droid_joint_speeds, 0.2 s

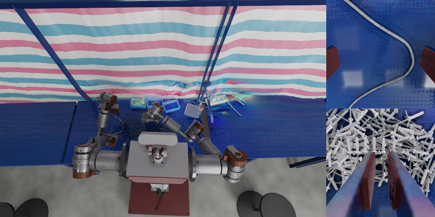R joints 149 -113 -142 -53 17 91 57, 486 90 39, 39 5 -92, -1 -100 -5, 11. L joints -115 -88 105 -109 -12 133 -20, 460 422 107, -2 0 -100, -1 -100 0, 84. Camera -176 -26 1421, 48 1 -88, 4 -100 1

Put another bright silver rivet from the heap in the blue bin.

[-0.01, -0.02, -0.02, 0.03, -0.01, -0.03, 0.01, 0.88, 0.00, 0.00, 0.00, 0.00, 0.00, 0.00, 0.00, 0.00]
